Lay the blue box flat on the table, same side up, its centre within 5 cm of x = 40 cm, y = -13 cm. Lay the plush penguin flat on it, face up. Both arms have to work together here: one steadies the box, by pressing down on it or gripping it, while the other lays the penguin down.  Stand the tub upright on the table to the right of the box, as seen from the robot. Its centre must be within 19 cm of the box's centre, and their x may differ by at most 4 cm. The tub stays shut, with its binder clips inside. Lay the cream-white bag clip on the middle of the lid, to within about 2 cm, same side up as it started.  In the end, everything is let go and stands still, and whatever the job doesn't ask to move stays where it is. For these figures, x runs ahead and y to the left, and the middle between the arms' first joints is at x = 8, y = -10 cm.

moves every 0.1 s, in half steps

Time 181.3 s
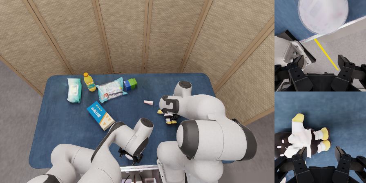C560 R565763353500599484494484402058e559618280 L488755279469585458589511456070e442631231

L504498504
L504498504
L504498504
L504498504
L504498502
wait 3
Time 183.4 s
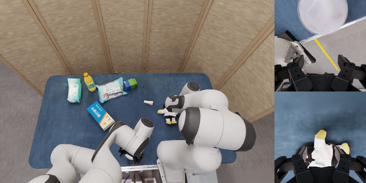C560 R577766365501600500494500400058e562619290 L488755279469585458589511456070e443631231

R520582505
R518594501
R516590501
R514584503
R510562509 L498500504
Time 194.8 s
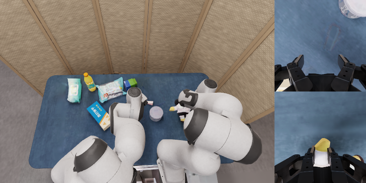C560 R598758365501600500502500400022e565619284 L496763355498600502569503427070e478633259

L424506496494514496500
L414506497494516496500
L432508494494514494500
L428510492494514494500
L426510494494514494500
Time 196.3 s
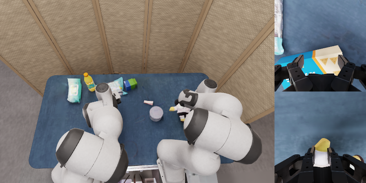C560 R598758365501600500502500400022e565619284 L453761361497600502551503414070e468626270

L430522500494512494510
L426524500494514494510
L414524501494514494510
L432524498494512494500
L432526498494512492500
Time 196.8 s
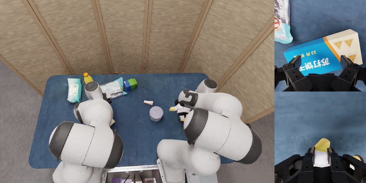C560 R598758365501600500502500400022e565619284 L438762363497600501545503411080e463624277

L428528500494514492500
L418530501494514492500
L438528498494512492500
L440530501497512490500
L446528505497512490500
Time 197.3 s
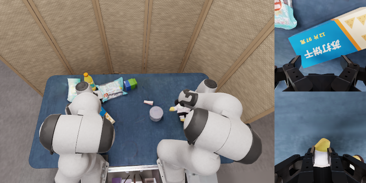C560 R598758365501600500502500400022e565619284 L424765363495600500538502408080e455622285

L445526509497512490500
L451524509497510488500
L467522510499508488500
L479522509501508488500
L488520507501508490500
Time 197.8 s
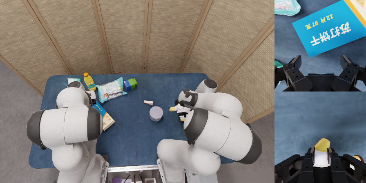C560 R598758365501600500502500400022e565619284 L413766364496600499535501406080e446621291

L492520506499508490500
L492518506499506490500
L492516506501506490500
L492516508501504490500
L492516506501504490500
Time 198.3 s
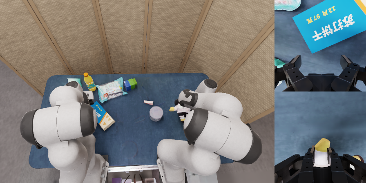C560 R598758365501600500502500400022e565619284 L409767365496600499531500405080e441621293

L498516504501504490500
L504514504501502490500
L510514505501500490500
L512512505500500492500
L512512505500500492500
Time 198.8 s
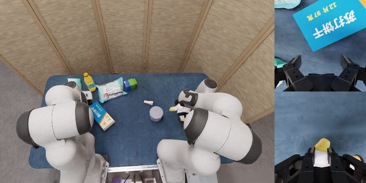C560 R598758365501600500502500400022e565619284 L408768365497600499530500405080e438621293

L512512503500500492500
L510510503500500492500
L508508502500498494500
L504504502
hold
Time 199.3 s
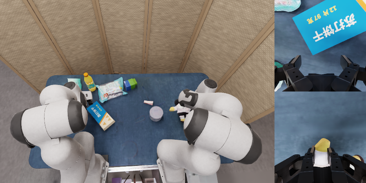C560 R598758365501600500502500400022e565619284 L410769365501600499531499405080e433621294

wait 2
L498498496
L496498496
L496498496
L496498496
L496498496
L496498496
L498514498
L498528498500502502500
L502544500
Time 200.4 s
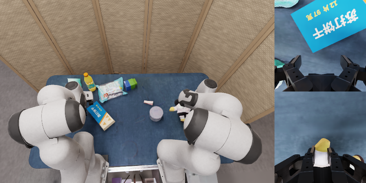C560 R598758365501600500502500400022e565619284 L407770365493600498529500404080e429621294

L516554503503500488500e347528519
L524560503503498480500
L528558504501498480500
L524542507501498484500
L517532511501500490500
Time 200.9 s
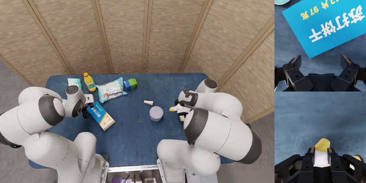C560 R598758365501600500502500400022e565619284 L409777364497600499530500405080e413624297

L513526511500500492500
L510528509
L510530507498500494500
L510534507498500492500
L510532507498500492500
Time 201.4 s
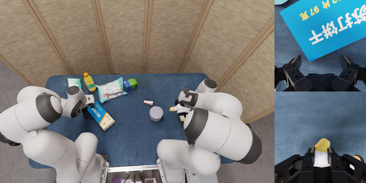C560 R598758365501600500502500400022e565619284 L409780365497600499529500404080e410626299

L510526507498500492500
L510522507500500492500
L510518505500500494500
L508516504500500494500
L508516502498500494500
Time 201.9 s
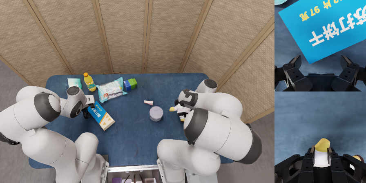C560 R598758365501600500502500400022e565619284 L409781365498600500529500404080e407627300

L508514504498500494500
L506512504
L502508502
hold
hold
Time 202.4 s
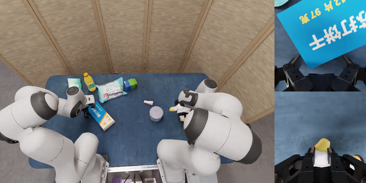C560 R598758365501600500502500400022e565619284 L410783365501600499530499405080e404629302

L498496500
L498496498
L498496498
L498496498
L498496498
L496496498
L496496498
L496496498
L512496495
L526496493
L544496474500494502500
L555496457500486502500
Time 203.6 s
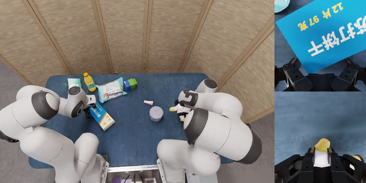C560 R598758365501600500502500400022e565619284 L414784365501600499530498405080e405628302

L564494438500478502500
L568492426502472504500
L554492435502476504500
L561490441502478504500
L569490452502480504500
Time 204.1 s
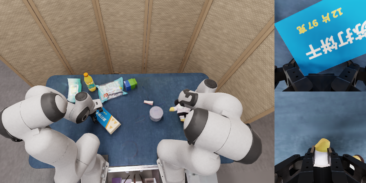C560 R598758365501600500502500400022e565619284 L426784356501600498542498409080e413626302

L558492465502484502500
L562492494502502502500
L565494522502516502500
L556494531502518502500
L564496542502522500500
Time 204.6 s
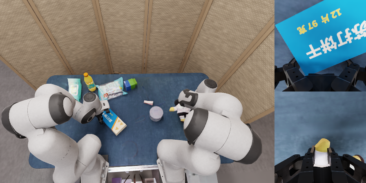C560 R598758365501600500502500400022e565619284 L436783356500600499536499407080e419625303

L571498548500526500500
L564502542498522498500
L576506542498524496500
L586510543496528494500
L576512534496522494500
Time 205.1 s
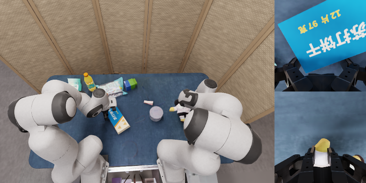C560 R598758365501600500502500400022e565619284 L447781363497600501518502402080e421626306

L586514533494526492500
L592512533494528492500
L581512527494524494500
L589512525494528494500
L593512523494532494500
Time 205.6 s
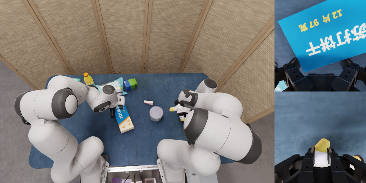C560 R598758365501600500502500400022e565619284 L460781368497600501501501400080e420629312

L581512519494528494500
L583512515494526494500
L581514513494528494500
L584514509494528494500
L584514507494528494500e503530546
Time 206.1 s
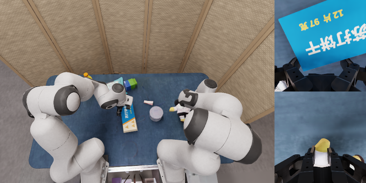C560 R598758365501600500502500400022e565619284 L473781371497600501483501401080e422632318

L582512505494526494500e505530544
L580512505494526494500
L556514503494518496500
L534514502494510496500
L518516499494504494500
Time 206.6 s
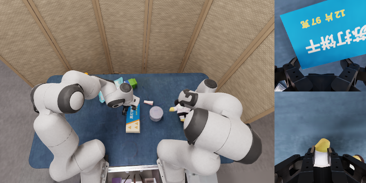C560 R598758365501600500502500400022e565619284 L484781372497600502471501404080e425634322

L508514498494502494500
L494506504494502494500
L483498511494500494500
L479476511494498494500
L483454509494494496500
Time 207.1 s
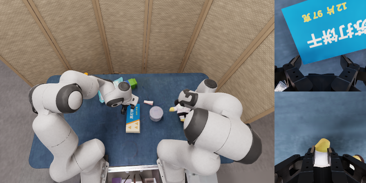C560 R598758365501600500502500400022e565619284 L482780373498600501471500404080e423634321

L492442502494494496500
L494436498
L492452494
L489470489e522470457
L487486485e524478467
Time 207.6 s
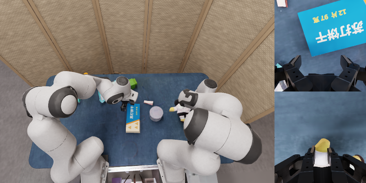C560 R598758365501600500502500400022e565619284 L482772376501600499472500404080e421631316

L487494481
L489496483
L491496485
L491494489
L494494494
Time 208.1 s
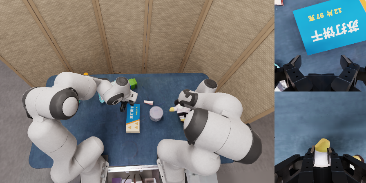C560 R598758365501600500502500400022e565619284 L481772374500600498473498404080e422630314

L496494498
hold
hold
hold
hold
